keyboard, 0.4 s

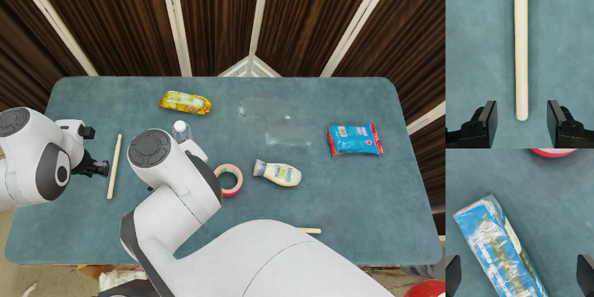R -113 685 151, -1 100 2, 66 2 -75, 85. L -375 722 207, 1 100 0, 100 -1 0, 38. Camera 847, 1 93 37, 100 -1 0

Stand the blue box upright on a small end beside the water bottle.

R> a36 f1 s34 q11 x1
